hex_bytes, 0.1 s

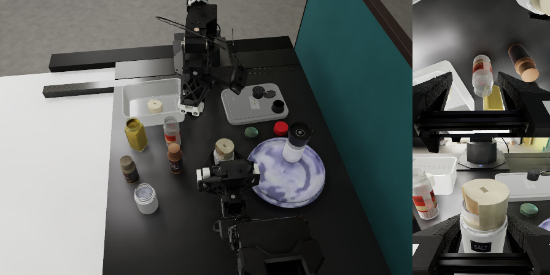R 44 719 471, -12 13 98, 99 -1 12, 49. L -25 648 570, 0 100 1, -23 0 -97, 58. Camera 815, 0 81 59, 100 0 0

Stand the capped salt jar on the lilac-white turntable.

8338A37F279780280BE4875A7B583080A7FE8CF000
